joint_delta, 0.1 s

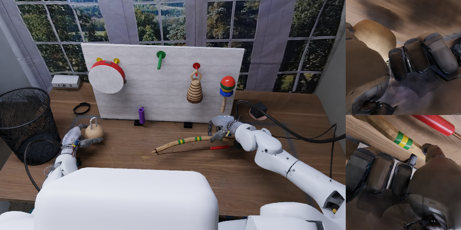R joints -34 -62 -43 -110 -20 -18 18, 577 -193 91, 4 25 -97, -100 8 -2, 14, tips -40 -157 224, -40 -181 225, -17 -149 123, 4 -150 118, 19 -160 112. L joints 61 28 6 -92 23 15 9, 627 315 45, 51 -43 -75, 66 75 1, 76, tips -79 117 225, -83 213 223, -34 144 125, -13 145 122, 3 152 114. Camera -144 -37 954, 71 0 -71, 0 -100 0

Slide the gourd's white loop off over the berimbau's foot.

R500500500500500500500486t500501500i500501500 L442442486595460490531457t500500500i500500500l500500500
